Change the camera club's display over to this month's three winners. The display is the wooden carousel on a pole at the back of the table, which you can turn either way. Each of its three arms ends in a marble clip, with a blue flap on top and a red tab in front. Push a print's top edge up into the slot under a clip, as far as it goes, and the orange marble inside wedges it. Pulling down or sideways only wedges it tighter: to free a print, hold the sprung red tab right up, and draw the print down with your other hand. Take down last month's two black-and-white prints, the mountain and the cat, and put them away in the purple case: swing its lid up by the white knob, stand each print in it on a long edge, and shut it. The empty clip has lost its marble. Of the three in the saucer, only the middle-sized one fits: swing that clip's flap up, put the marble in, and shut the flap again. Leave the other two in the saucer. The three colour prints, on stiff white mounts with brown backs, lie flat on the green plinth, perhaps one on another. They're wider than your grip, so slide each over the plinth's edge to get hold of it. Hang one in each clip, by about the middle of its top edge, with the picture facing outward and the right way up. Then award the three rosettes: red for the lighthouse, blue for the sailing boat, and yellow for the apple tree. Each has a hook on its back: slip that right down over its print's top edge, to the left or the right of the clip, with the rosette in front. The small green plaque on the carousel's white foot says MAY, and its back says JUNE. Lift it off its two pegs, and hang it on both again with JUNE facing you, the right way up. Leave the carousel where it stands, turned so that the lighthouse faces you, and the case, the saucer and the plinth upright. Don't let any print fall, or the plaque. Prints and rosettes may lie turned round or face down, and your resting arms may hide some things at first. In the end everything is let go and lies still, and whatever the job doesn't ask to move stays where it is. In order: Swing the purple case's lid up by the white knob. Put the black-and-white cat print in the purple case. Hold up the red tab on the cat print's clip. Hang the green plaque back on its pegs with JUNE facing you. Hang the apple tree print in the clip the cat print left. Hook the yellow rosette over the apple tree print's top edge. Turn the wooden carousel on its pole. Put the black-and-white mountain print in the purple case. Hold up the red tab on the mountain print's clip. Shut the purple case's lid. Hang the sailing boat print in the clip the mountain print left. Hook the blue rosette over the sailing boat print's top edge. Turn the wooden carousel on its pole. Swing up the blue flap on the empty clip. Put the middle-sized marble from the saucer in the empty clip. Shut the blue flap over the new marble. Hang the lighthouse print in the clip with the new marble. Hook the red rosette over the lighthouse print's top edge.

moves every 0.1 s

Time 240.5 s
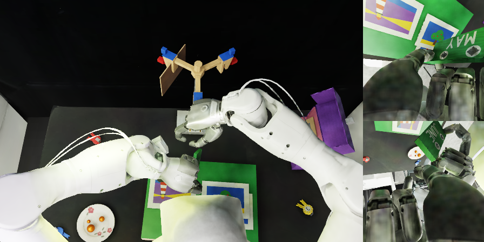C563 R504727343473594477584511447012e601693295 L507749320533590529590478463008e413670287

R498498493511493481500e484451502
R505498498511494481500e484454498
R510498501509496482500e484457495
R514497504508498484500e486461492
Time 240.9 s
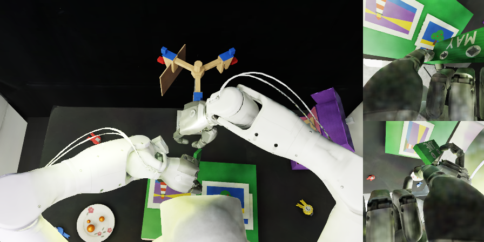C563 R507726343501600490588494453012e594674295 L507749320533590529590478463008e413670287

R516495505508499486500e489467490
R514495505507500488500e491474491
R511496504505500492500e493482493
R507497502502500496500e496490496
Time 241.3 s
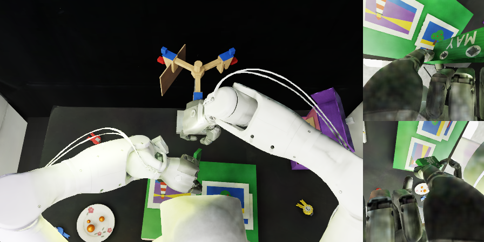C563 R512724345517599499587485453012e591664291 L507749320533590529590478463008e413670287

R502499501e498496498
hold
hold
hold
hold
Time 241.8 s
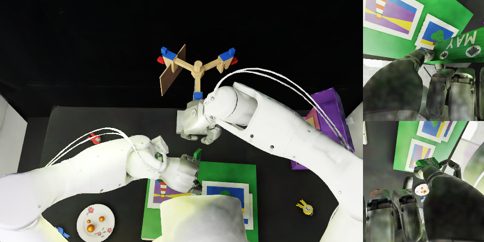C563 R513724345517598499587484453012e590663291 L507749320533590529590478463008e413670287

R500499500501500500515
R500499500501500500515
R500500500500500500507
hold
